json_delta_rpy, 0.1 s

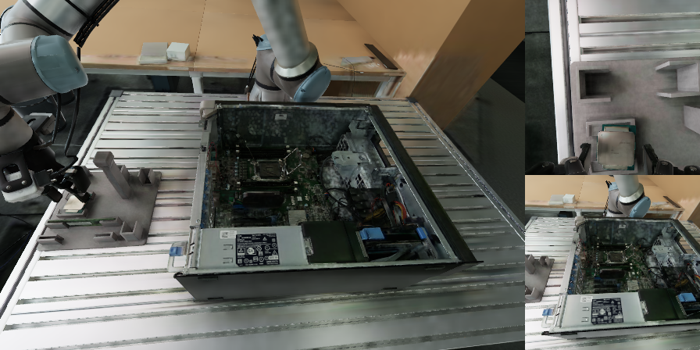R 418 -500 41, 1 6 -100, 9 99 6, 57. Camera 740 -135 511, -62 12 -77, 9 99 8

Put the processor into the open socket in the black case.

{"arm": {"position": {"x": 0.1, "y": 0.0, "z": -1.7}}}
